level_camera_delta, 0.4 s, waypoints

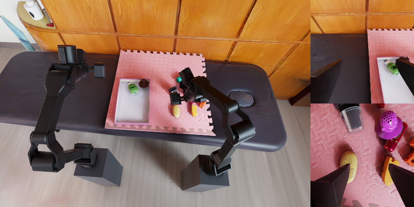R 181 827 483, -3 97 24, 99 -1 14, 60. L -284 612 531, 4 62 78, 100 -1 -5, 85. Camera 926, 2 87 49, 100 -2 0

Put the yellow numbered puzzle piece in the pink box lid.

R562509475483515499501
